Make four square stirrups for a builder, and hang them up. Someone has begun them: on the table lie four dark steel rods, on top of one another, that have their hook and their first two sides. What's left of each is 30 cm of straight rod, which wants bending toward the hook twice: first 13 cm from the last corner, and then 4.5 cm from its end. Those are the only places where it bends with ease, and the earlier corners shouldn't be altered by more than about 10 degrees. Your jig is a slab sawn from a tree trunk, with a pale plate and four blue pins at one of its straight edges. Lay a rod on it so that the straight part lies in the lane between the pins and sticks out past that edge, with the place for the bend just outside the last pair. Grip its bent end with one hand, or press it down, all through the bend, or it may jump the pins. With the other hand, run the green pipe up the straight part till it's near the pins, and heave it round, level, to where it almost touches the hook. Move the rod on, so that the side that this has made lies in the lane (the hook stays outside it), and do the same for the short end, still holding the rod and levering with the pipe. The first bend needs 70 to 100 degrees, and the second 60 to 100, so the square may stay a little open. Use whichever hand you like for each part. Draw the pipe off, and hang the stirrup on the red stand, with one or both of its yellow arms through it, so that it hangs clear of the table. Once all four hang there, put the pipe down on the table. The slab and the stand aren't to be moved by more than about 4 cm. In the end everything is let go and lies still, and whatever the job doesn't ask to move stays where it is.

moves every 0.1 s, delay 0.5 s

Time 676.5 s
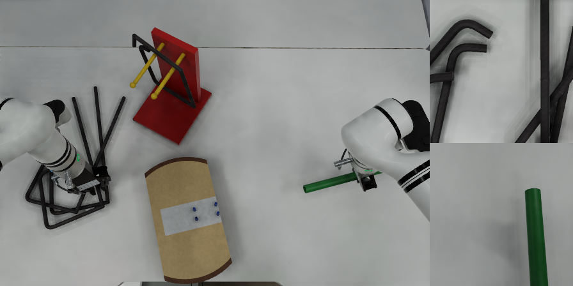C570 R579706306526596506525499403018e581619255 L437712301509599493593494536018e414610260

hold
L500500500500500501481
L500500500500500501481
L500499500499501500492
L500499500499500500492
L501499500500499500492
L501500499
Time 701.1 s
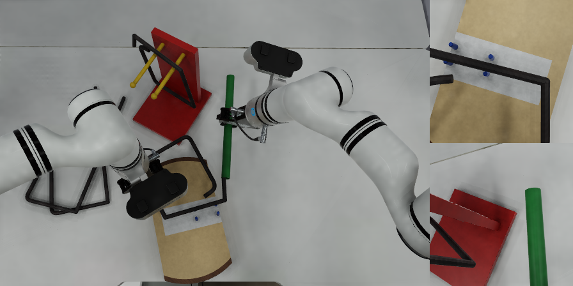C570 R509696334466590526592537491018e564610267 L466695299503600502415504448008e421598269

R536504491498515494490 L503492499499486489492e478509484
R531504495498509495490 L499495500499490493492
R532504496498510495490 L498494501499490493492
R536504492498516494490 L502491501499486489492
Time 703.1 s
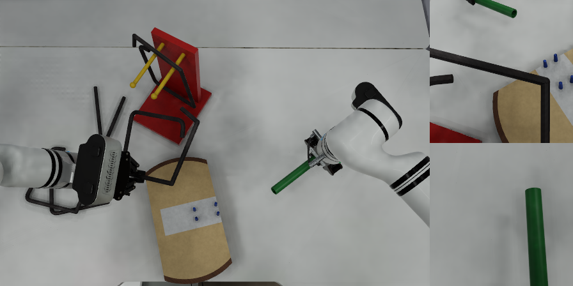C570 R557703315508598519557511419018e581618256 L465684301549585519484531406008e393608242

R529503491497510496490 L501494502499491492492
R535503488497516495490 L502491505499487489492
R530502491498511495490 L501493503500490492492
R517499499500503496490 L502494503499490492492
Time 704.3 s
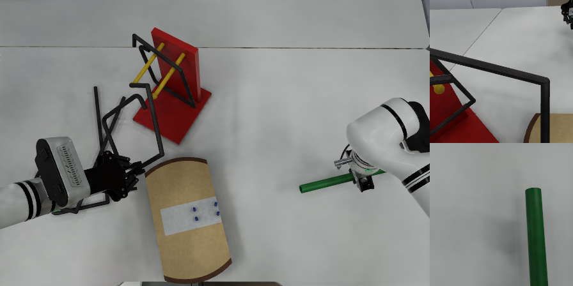C570 R577706306522597505523500403018e582619255 L466679304563564544541520411008e392618219

L507498517496486484492
L508498518496487484492
L507498518496487484492
L512497525498490487492
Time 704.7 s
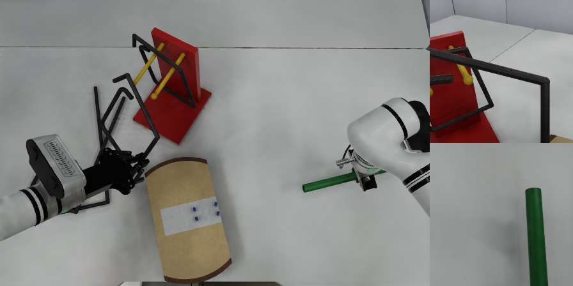C570 R579705306524597506523500403018e582619255 L468678309565554554562503422008e399626214

L517498530501494490492
L514495523502498493492
L514494520502499494492
L513496522503499496492
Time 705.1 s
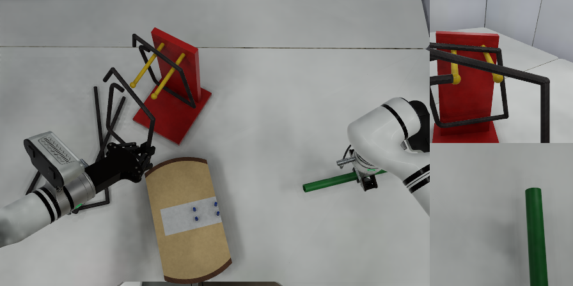C570 R579705306524597506523500403018e582619255 L470679315565545562573487433008e405631213

L515495521503500496492
L513494518502500496492
L509494513501500497492
L507497509
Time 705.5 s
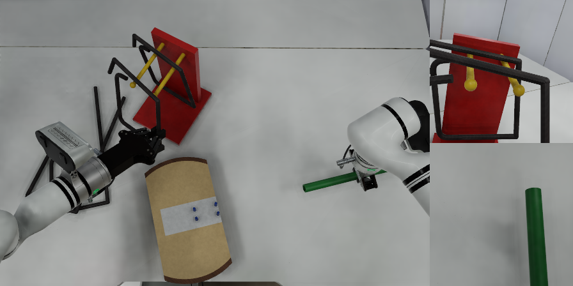C570 R579705306524597506523500403018e582619255 L475681325565537566576479438008e414635219

L505500509502500498492
L505499508502500497492
L505498506500500497492e499498508
L504497506e496497507
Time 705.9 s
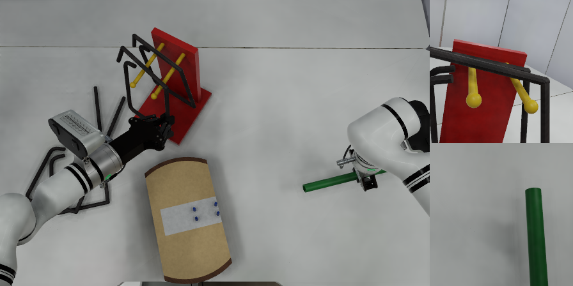C570 R579705306524597506523500403018e582619255 L479681331566534567575478438008e419636224

L500498507
L500498507
L502497506501499498492
L503498505
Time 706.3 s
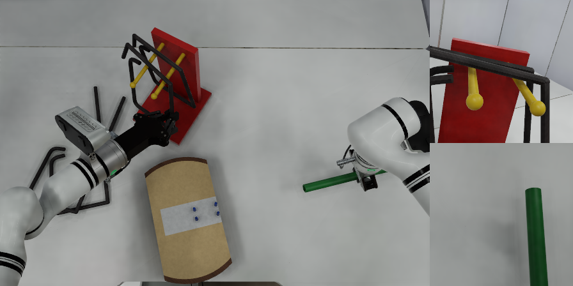C570 R579705306524597506523500403018e582619255 L482682334567532567574477437008e421636228

L502497503
L501497501
L500497501
L499498501
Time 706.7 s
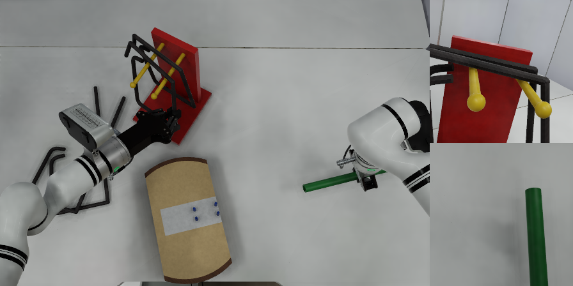C570 R579705306524597506523500403018e582619255 L482683336566532568575478437008e421636230

L499498501
L499497501
L499497501
L499498501
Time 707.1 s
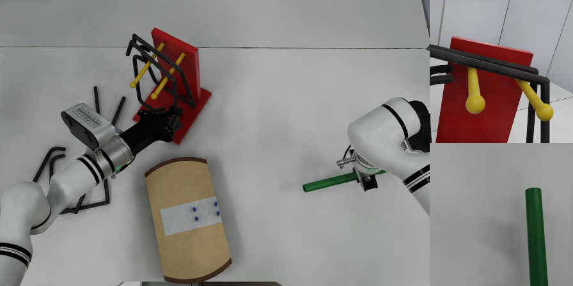C570 R579705306524597506523500403018e582619255 L483683336566532568575477438008e422636231

hold
hold
hold
hold
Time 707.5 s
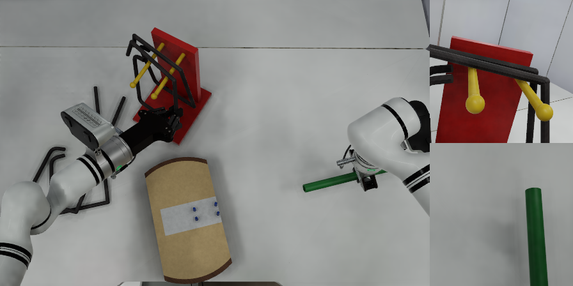C570 R579705306524597506523500403018e582619255 L483683336566531568575477438008e422636231

L500500500501500500514
L500500500501500500511
L501501499499500499508
L501502499
hold
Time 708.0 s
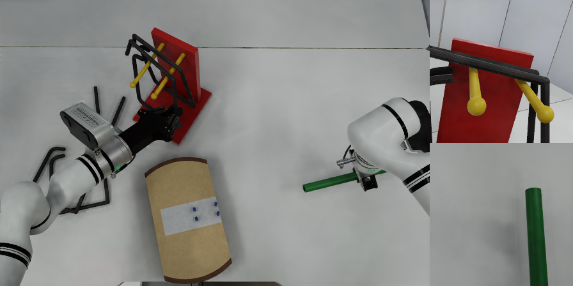C570 R579705306524597506523500403018e582619255 L482683336566531568575477438008e422636231

hold
L493498493499500501500
L485496486
L472504484493500506500
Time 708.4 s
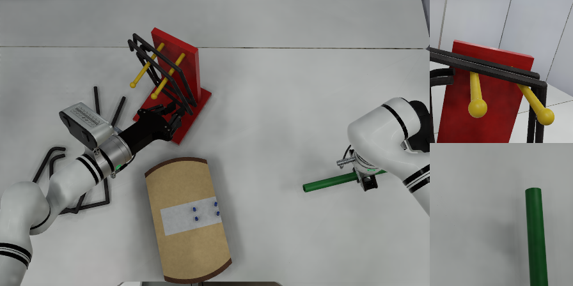C570 R579705306524597506523500403018e582619255 L482682336566530568575476438018e422636230

L468511483487500509500
L464512487487501513500
L464515488485501513500
L466512491486502513500
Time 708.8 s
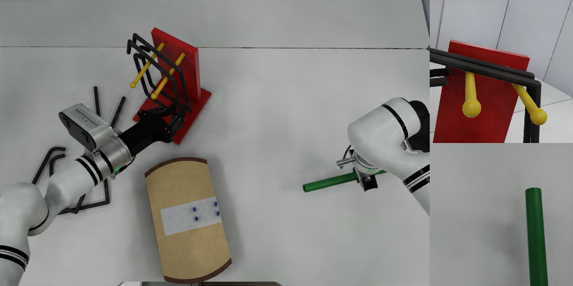C570 R579705306524597506523500403018e582619255 L481681334567531568574476437018e418634229

L467511491486502513500
L468512489485502513500
L469511488486501513500
L470511487486500512500
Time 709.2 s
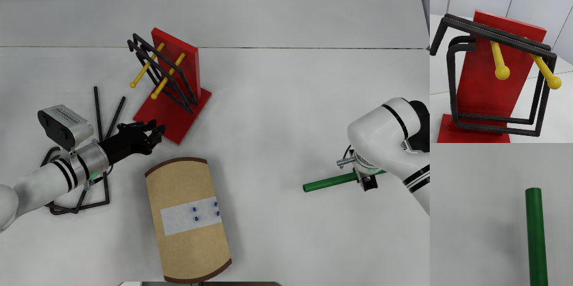C570 R579705306524597506523500403018e582619255 L471686327563551559577471443018e405628229

L472511485485500512500
L472511485485499512500
L473510484486498512500
L473510482486497513500
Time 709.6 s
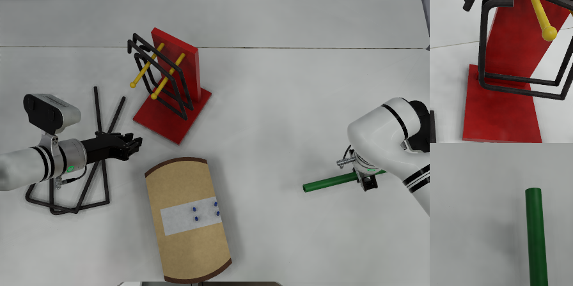C570 R579705306524597506523500403018e582619255 L456692321551575542582472450018e396614239

L474510482486498513500
L477509484487498512500
L482507486489497510500
L487506488492498508500e510501509
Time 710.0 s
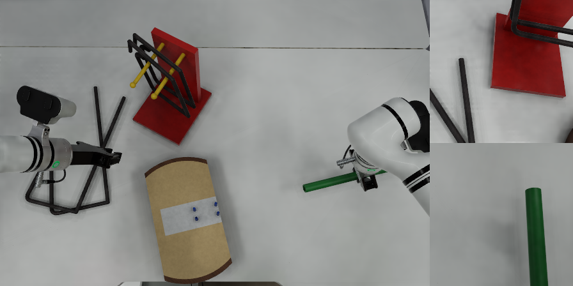C570 R579705306524597506523500403018e582619255 L445698314537590524587475458018e395606247

L493503493496499504500e505503503
L495503493496499503500
L493503493496498504500
L494503493496498504500
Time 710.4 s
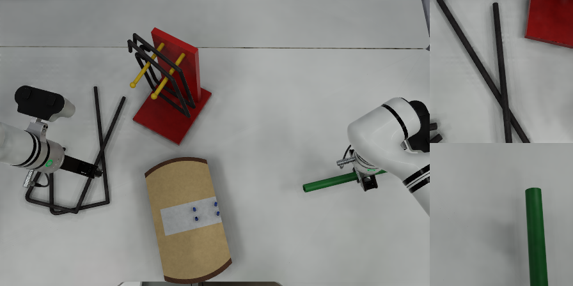C570 R579705306524597506523500403018e582619255 L436702307521597509592483465018e398602253

L495503495496499503500
L495502496497499503500
L497501496498499502500
L497502496498500502500
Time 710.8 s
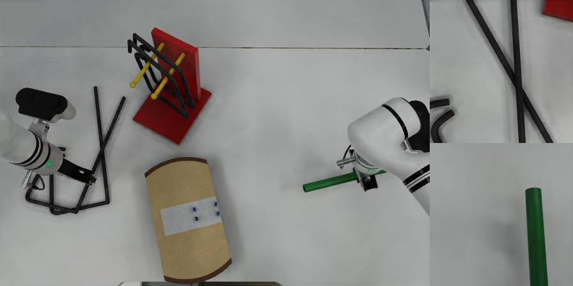C570 R579705306524597506523500403018e582619255 L432703304514599502594487469018e401603255

L496502496497499503500
L497502496498499503500
L499501498
hold
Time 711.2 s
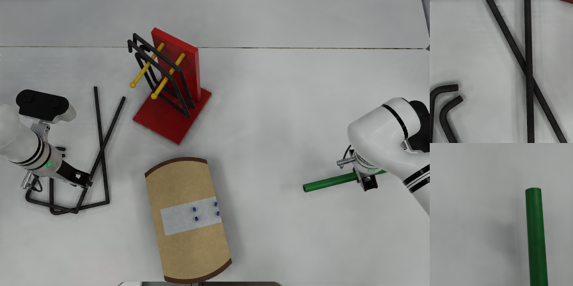C570 R579705306524597506523500403018e582619255 L429704302510600498595490472018e403602257

hold
hold
L501509499
L501515499
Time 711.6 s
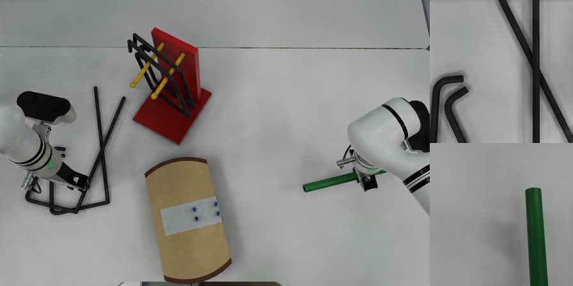C570 R579705306524597506523500403018e582619255 L428705300506600495596493473018e404602258

L502516498
L502513499
L501511499
L501509500
L501507500
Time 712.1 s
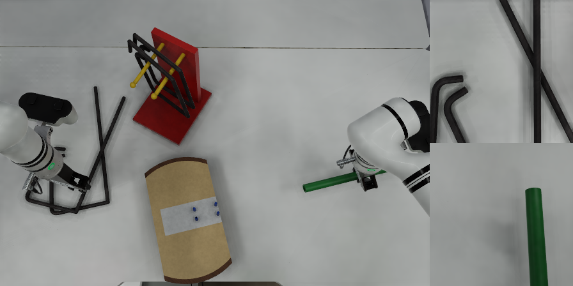C570 R579705306524597506523500403018e582619255 L428708300506600495596493473018e405604258

L501506500
L501506500
L500507500
L500506500
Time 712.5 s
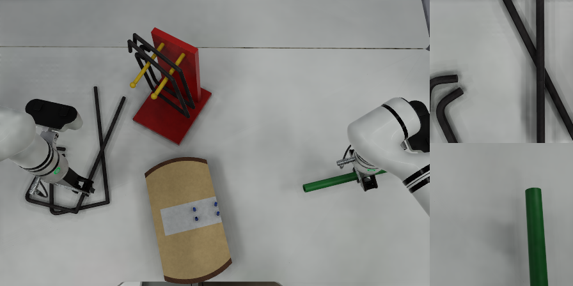C570 R579705306524597506523500403018e582619255 L428712300506600495596493473018e407606258

L500503500
hold
hold
hold
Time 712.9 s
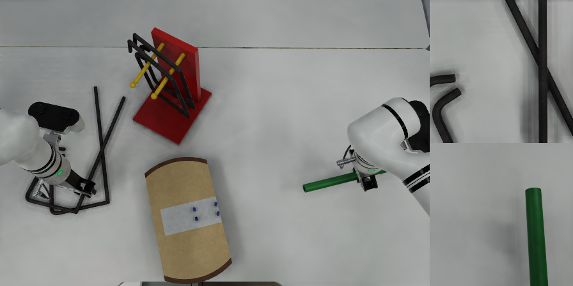C570 R579705306524597506523500403018e582619255 L428714299506600495596493473018e408607258

L500501500500500499481
L500501500499500499481
L501500500499499500492
L502500500500500500492
L501500500500501500492
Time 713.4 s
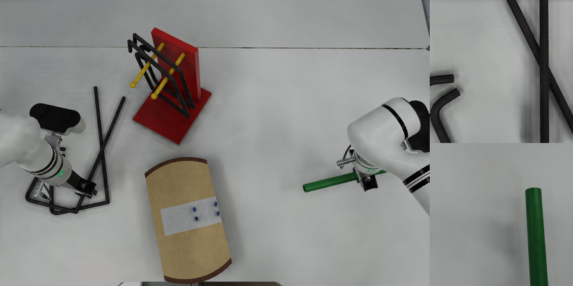C570 R579705306524597506523500403018e582619255 L429715299506600495596493473018e409608258

hold
hold
L502491494
L504482488
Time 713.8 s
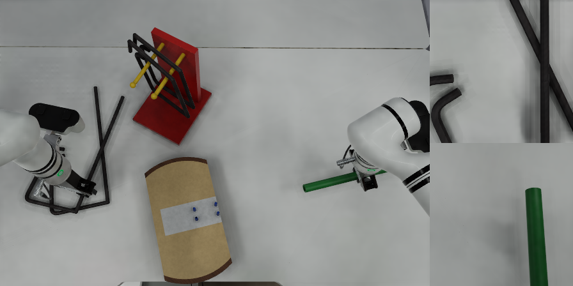C570 R579705306524597506523500403018e582619255 L429716299506600495596492473008e409608259

L506479484501506500492
L507480483501511501492
L513485485501515501492
L515489487502517501492
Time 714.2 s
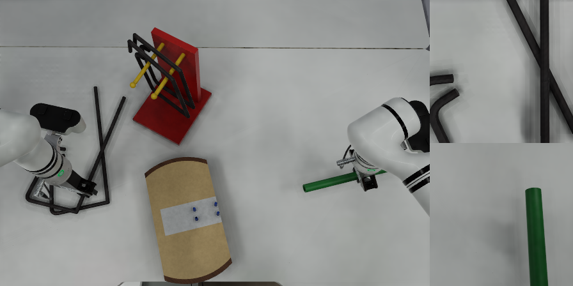C570 R579705306524597506523500403018e582619255 L429715299507600495596492473008e409608258

L521491489502518501492
L524492491502519501492
L531492494502519501492
L535493495502519500492e517507510
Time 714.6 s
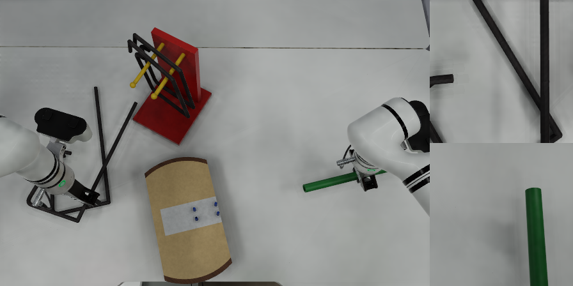C570 R579705306524597506523500403018e582619255 L434707292506600495592492463008e402604256

L537493497502519500492e521508511
L537494497501518501492
L527495498501513500492
L527496499501512500492
